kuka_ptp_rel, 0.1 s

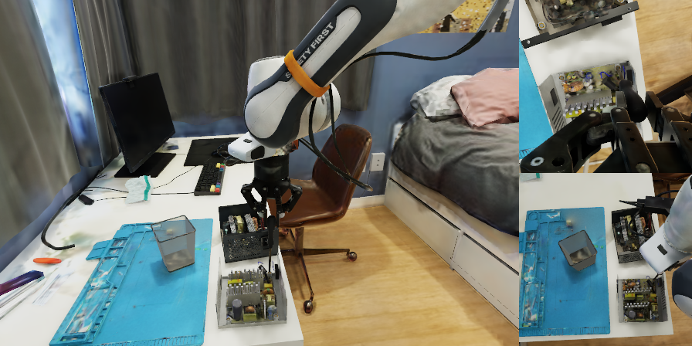R joints 23 9 -2 -127 0 137 -127, 507 194 167, 0 0 -100, -53 -85 0, 20. Camera -1 456 535, 83 -38 -40, -43 -90 -2

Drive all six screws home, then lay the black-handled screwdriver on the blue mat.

PTP_REL {A1 0.07, A2 -0.04, A3 -0.09, A4 -0.08, A5 0.07, A6 0.05, A7 1.80}
GRIP(0.3)
